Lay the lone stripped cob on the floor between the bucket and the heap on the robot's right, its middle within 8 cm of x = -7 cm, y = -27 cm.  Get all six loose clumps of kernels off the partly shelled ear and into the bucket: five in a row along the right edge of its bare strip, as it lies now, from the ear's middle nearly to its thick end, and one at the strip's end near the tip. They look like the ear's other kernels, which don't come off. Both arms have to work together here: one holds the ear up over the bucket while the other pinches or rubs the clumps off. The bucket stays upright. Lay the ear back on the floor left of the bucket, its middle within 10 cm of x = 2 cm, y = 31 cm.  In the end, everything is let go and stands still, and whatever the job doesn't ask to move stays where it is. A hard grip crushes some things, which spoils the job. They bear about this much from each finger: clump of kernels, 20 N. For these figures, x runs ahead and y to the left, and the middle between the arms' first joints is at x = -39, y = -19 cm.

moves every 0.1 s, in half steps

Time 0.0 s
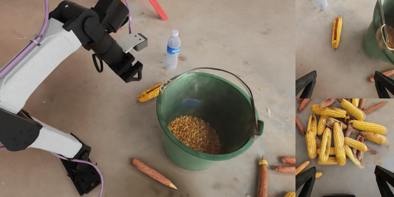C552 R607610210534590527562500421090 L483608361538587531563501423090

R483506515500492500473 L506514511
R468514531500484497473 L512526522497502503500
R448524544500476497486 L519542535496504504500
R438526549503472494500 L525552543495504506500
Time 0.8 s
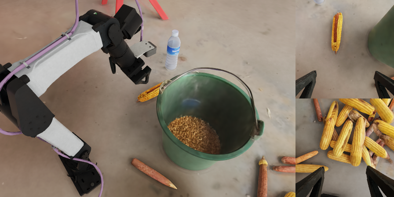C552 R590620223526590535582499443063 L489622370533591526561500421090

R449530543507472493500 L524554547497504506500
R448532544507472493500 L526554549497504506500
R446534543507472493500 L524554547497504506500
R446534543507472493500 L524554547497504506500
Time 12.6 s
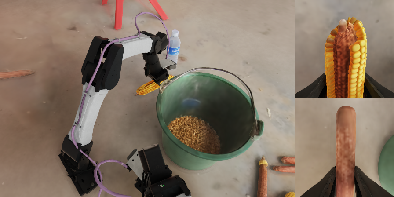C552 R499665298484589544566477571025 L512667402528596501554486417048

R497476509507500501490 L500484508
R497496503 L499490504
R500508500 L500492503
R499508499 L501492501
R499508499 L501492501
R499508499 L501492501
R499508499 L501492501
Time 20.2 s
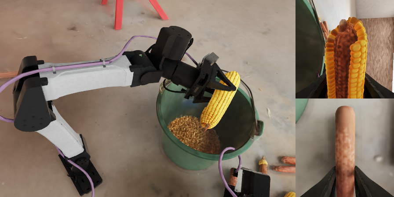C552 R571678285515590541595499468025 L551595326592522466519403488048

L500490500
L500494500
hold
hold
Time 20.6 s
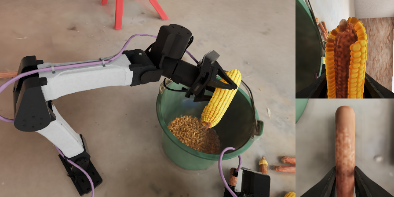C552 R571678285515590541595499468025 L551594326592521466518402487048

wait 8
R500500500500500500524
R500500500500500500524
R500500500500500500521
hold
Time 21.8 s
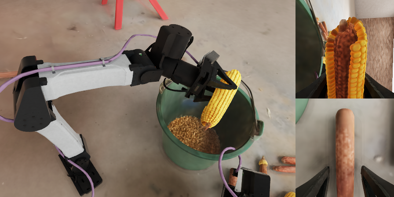C552 R571678285515590541595499468048 L551594326592521466518402487048

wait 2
R500492500504502498500
R500486500508502497500
R486470500524506492500
R470456499535510489500
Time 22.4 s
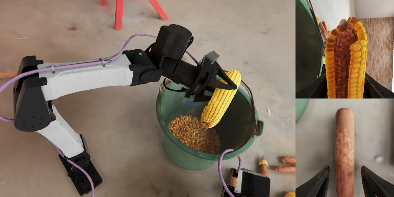C552 R570679284516589544594499467048 L551594326592522466518402487048

R445446500544514492500
R427434516552514497500
R431438520551516501500
R434442512546516510540
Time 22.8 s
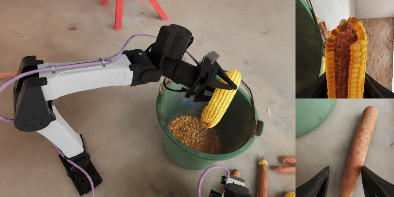C552 R558675282517580557594504466058 L551594326592522466518402487048

R435442508542516517540
R426440502540514521522
R449448504532512516500
R448434497530510526500
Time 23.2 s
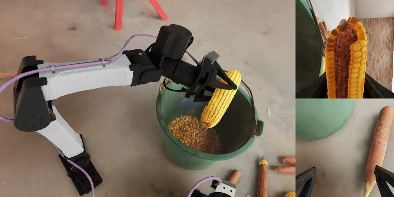C552 R547670282512573567592517465089 L551594326592522466518402487048

R444420489529508536500
R444396480527504547500
R443380479524498553500
R462376476517496557500
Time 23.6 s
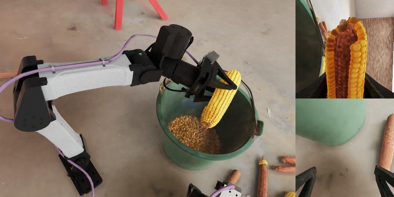C552 R540655280500564576586539467089 L551594326592522466518402487048

R475378471509492558500
R492368476506490558500
R498358482506488558500
R502354483506486558500
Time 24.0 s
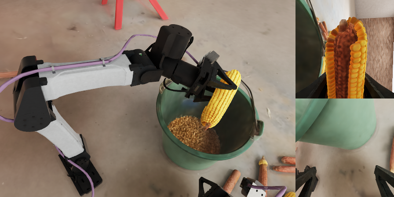C552 R543633280483557581573563472089 L551594326592522466518402487048

R504358484506484558500
R505362491503482558500
R506362497505482556500
R503366517506482558500
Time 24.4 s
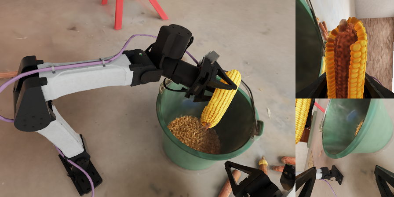C552 R549609282467544583555581479089 L551594326592522466518402487048

R501380531505482559500
R490406560506484561500
R481420581509488561500
R475446567508492546500
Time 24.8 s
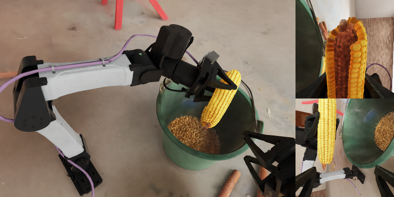C552 R552597293454531583531593482089 L551594326592522466518402487048

R475458547509494531500
R474460525513494518500
R477458519514496511500
R479464519514496508500
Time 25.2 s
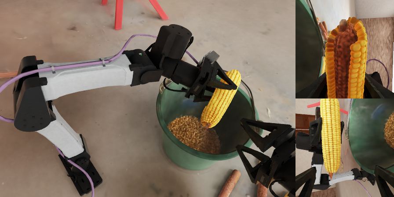C552 R550595298450525583521596483089 L551594326592522466518402487048

R481470520513498507500
R482474519511498505500
R485474513510498504500
R489474509510498501500
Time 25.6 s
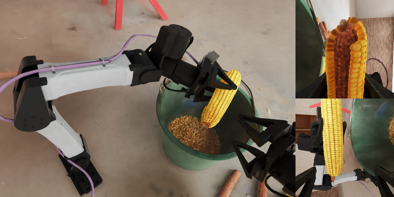C552 R549595300449523583518597484089 L551594326592522466518402487048

R492474506510498501500
R490476505510498498500
R490478505508498500500
R490478505508498500500
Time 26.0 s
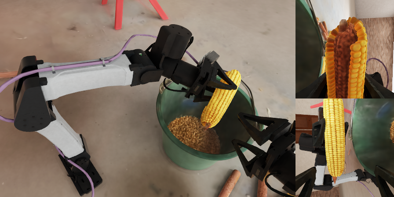C552 R549594301449522583518597485089 L551594326592522466518402487048

R492482503508498500500
R494488500
R497494500
hold
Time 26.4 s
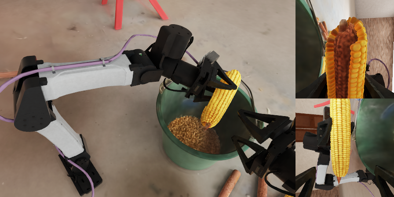C552 R548592301449519584518598489089 L551594326592522466518402487048

hold
R497502497
R497502497
R500502497
R500502497
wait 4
R493504507502502504500
R486504517505502510500
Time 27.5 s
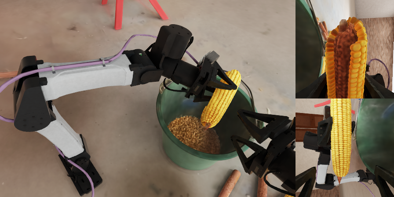C552 R547592301448518584517598489089 L551594326592522466518402487048

R473504538509502520500
R466504553515504528500
R468506566515506528485
R472506567512508525485
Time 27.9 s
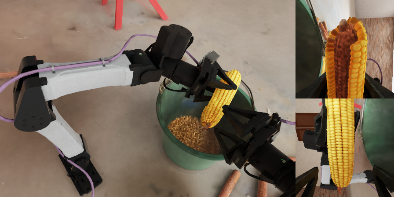C552 R540594307444509583506600493079 L551594326592522466518402487048

R483494561510510515492
R489486553510510510500
R496478543510510504500
R501476534509508503500
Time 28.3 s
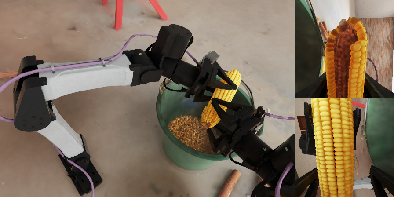C552 R536595314445504583500600495075 L551594326592522466518402487048

R505482524506508500460
R508488518504508501460
R508494515503506500460
R508500515500506500460
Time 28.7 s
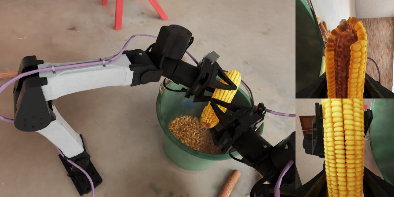C552 R536593315445503584500600497046 L551595326592522466519403487048

R508500515500506500460
R508500515500506500460
R507500513500506500490 L499498499501500499520
R507500510500506500490 L500498497500500500520
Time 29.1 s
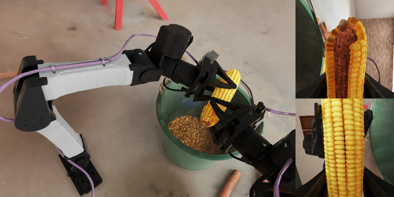C552 R536593316446503584500600496046 L551594326592521467518402487057

R509502508500506500490 L500500494500500500518
R504490501 L500504494
R506490500 L498504493
R504490498 L497504494
